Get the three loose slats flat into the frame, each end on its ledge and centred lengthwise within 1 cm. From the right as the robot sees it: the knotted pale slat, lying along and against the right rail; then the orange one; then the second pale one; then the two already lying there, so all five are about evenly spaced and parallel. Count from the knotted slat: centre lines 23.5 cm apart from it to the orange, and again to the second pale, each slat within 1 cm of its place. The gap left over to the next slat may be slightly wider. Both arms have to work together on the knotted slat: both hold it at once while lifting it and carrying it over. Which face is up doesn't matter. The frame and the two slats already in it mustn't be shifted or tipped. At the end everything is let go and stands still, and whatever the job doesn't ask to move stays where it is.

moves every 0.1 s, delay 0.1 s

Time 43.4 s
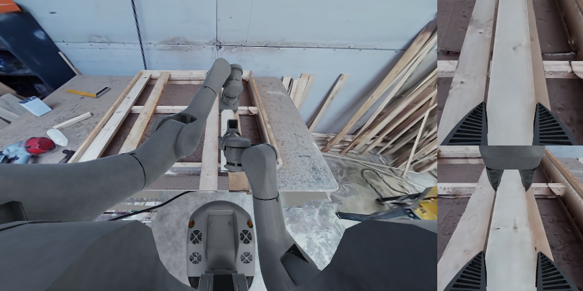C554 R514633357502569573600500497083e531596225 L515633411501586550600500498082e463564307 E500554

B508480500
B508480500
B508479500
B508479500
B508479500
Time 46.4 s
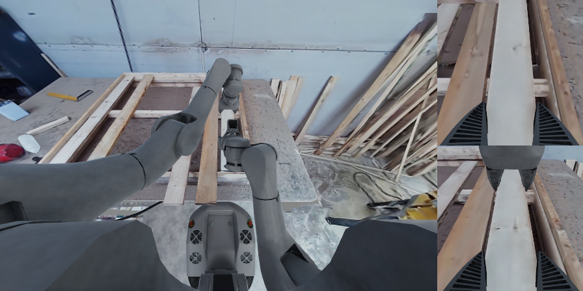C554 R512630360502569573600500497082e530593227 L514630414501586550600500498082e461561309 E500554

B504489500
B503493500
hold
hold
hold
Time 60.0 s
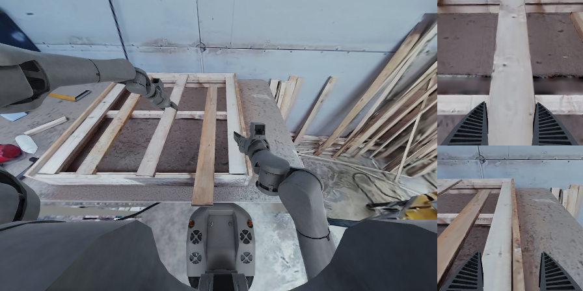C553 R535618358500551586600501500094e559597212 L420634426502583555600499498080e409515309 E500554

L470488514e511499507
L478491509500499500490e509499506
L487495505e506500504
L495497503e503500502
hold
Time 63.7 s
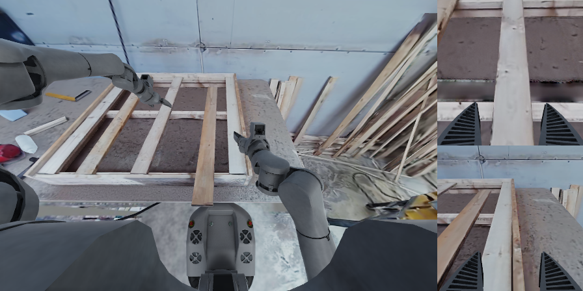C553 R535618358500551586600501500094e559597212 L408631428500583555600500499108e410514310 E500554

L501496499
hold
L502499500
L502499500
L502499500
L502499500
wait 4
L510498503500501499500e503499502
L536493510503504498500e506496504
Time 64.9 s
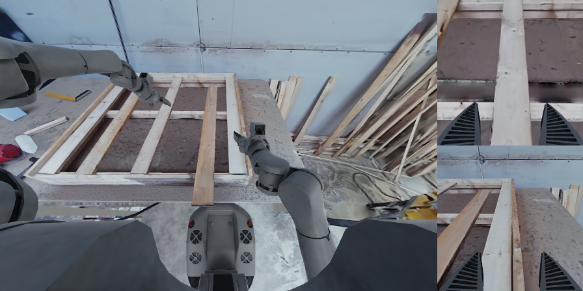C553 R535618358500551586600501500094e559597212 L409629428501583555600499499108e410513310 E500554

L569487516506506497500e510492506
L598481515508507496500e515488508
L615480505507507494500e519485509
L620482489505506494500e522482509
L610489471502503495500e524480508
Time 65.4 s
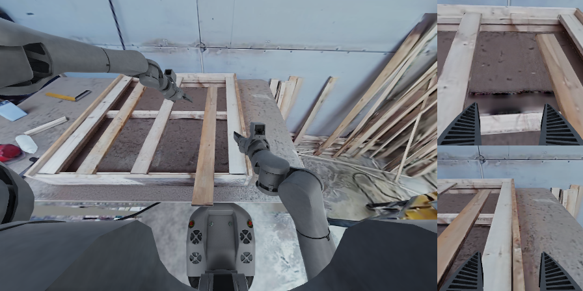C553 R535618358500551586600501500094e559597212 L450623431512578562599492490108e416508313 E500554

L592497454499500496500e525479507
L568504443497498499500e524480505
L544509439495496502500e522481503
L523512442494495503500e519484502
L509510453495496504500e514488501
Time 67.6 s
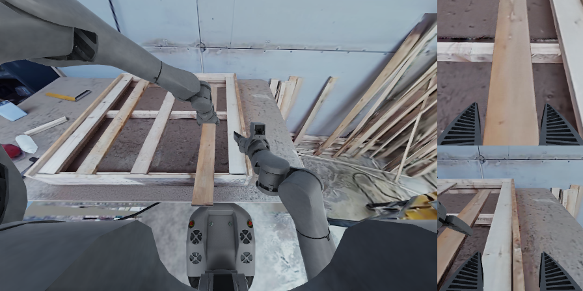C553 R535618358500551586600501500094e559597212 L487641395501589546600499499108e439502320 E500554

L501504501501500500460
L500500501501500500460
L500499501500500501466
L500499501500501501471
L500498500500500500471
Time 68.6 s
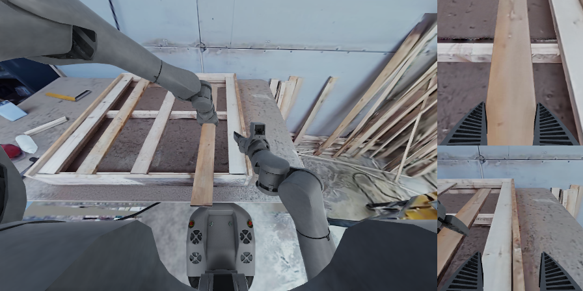C553 R535618358500551586600501500094e559597212 L487639394501588547600500499084e439501319 E500554

L500482504503500500490
L501482504503500499490
L500484505
L500490505
L500495505e503495499
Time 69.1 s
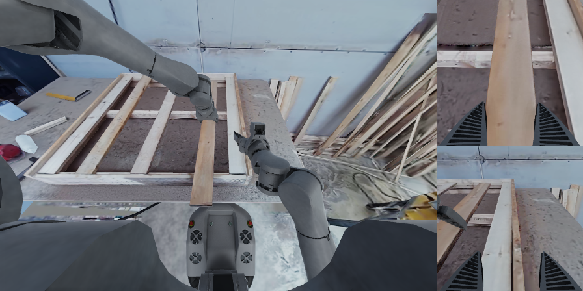C553 R535618358500551586600501500094e559597212 L487632394501587549600499499084e437497318 E500554

L500497504e504497499
L502496503
L502497504
L501498503
L501498502
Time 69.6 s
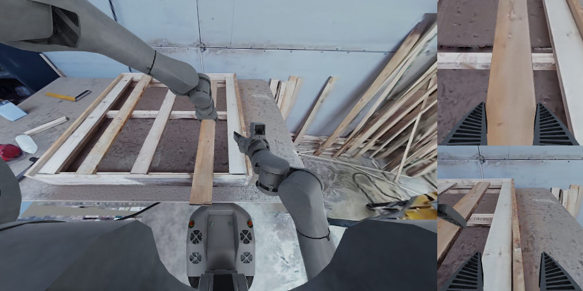C553 R535618358500551586600501500094e559597212 L487631395501587550600500499084e438496318 E500554

L501499502
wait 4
L499500503e501501500
L496502512e503503501
L491504522500500501490e506506503
L486506530e508508504
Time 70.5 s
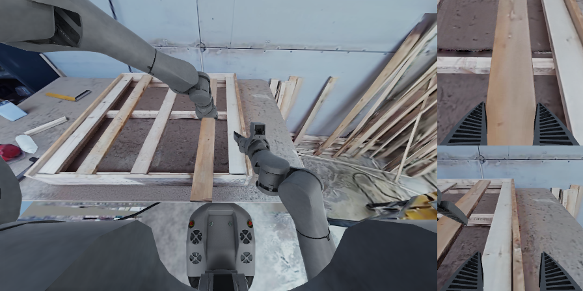C553 R535618358500551586600501500094e559597212 L486631399501586550600499499084e439496318 E500554

L483507535500501501490e510510504
L479506538e511512505
L477503539e512513505
L476500537e513513504
L476498533e512513504
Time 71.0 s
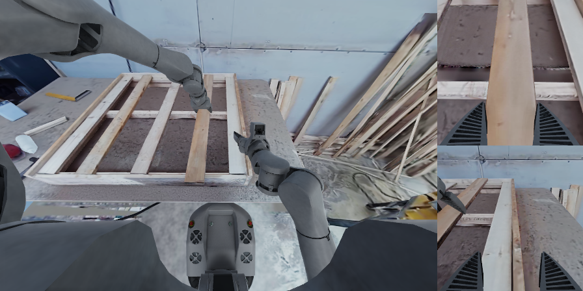C553 R535618358500551586600501500094e559597212 L477632418501586551600499498084e444501320 E500554

L479497528e511513503
L482497521499499500490e510511503
L486498514e508508502
L491499507e504505501
L497501501e501502500
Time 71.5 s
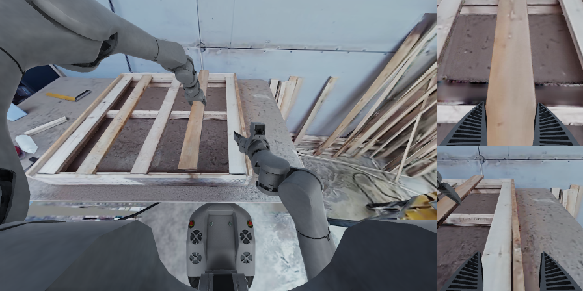C553 R535618358500551586600501500094e559597212 L468629431501586551600499499084e449506322 E500554

L499502498
L500502498
L499502498
L499502498
L499502498
L499501499
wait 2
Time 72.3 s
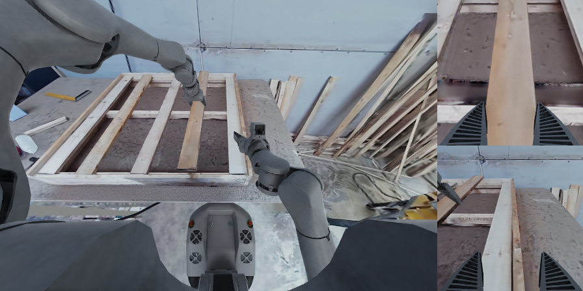C553 R535618358500551586600501500094e559597212 L468630431501587550600499499084e449507322 E500554

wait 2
L499506500
L499512500
L500515501
L500515502
L500511501
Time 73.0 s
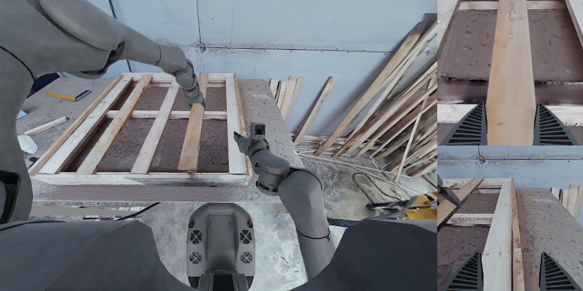C553 R535618358500551586600501500094e559597212 L467634431501587550600500499084e450510322 E500554

L501511501
L501513501
L501514500
L501511500
L501508501
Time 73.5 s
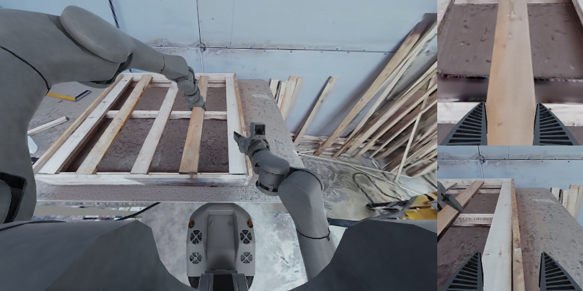C553 R535618358500551586600501500094e559597212 L467640431501587550600500499084e451515323 E500554

L500504501500500499523
L500501501500500499523
L500500501500501500521
L501502498
L501503497
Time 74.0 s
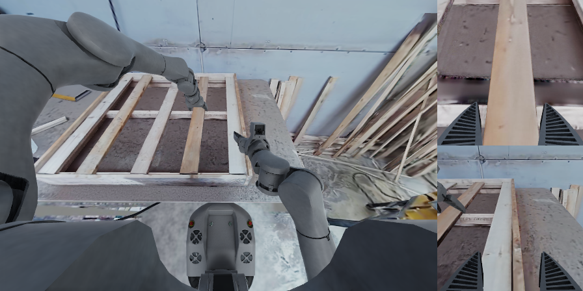C553 R535618358500551586600501500094e559597212 L467641432501586550600499499105e452516323 E500554

L501502498
hold
L500494498
L500488497
L498483499
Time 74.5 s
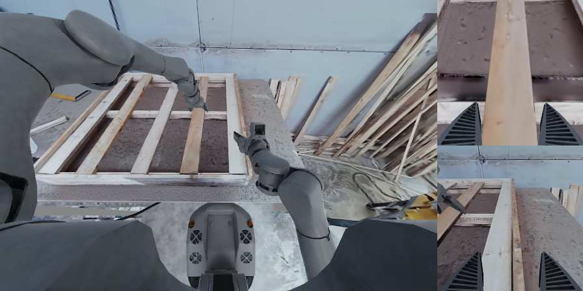C553 R535618358500551586600501500094e559597212 L468641430502587550600499498106e451515323 E500554

L498484500
L499484498501499499509
L500484496501499499509
L499483496501499500505
L499483496
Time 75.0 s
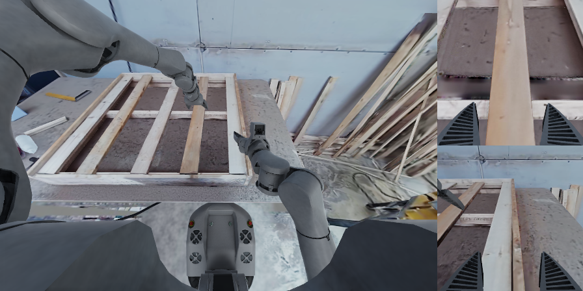C553 R535618358500551586600501500094e559597212 L467634428502587550600499498113e447508322 E500554

L500487498
L499487498500499499507
L499486497500499499507
L499484495
L500484495
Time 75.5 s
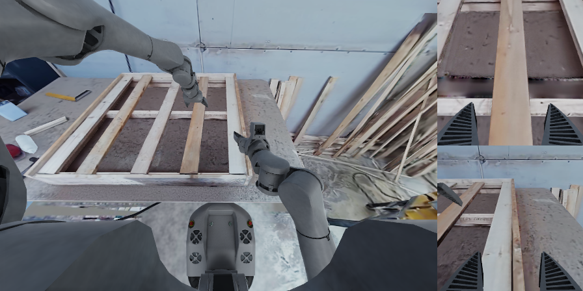C553 R535618358500551586600501500094e559597212 L467629426502587550600499498119e444502320 E500554

L500487498
L500493500
L500497501
L500498501
L500498501
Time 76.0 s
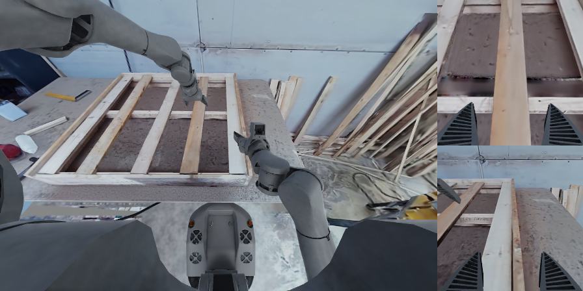C553 R535618358500551586600501500094e559597212 L467625425502587550600499498119e442499319 E500554

L500498501
L500498501
hold
hold
hold
hold
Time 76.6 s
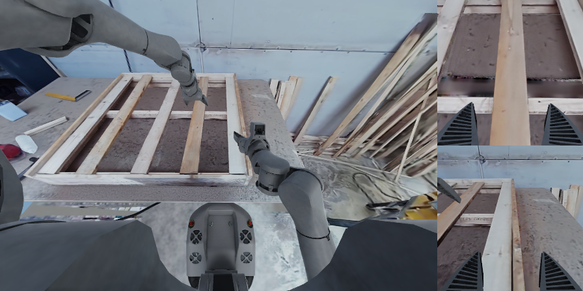C553 R535618358500551586600501500094e559597212 L467625425502586550600499499119e442499319 E500554

hold
hold
hold
hold
hold
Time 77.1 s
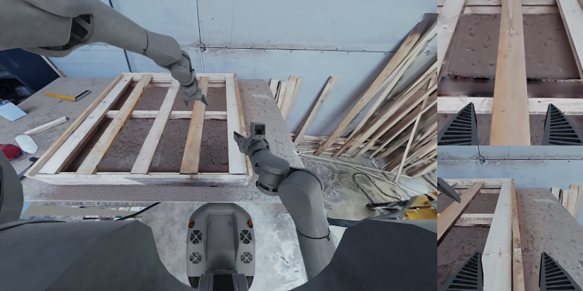C553 R535618358500551586600501500094e559597212 L467625425502586550600499499119e442499319 E500554

hold
hold
hold
hold
hold
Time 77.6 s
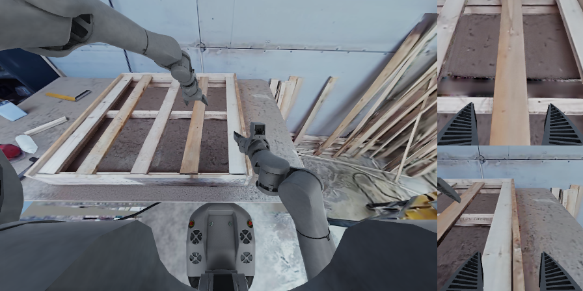C553 R535618358500551586600501500094e559597212 L467625425502586550600499499119e442499319 E500554

done
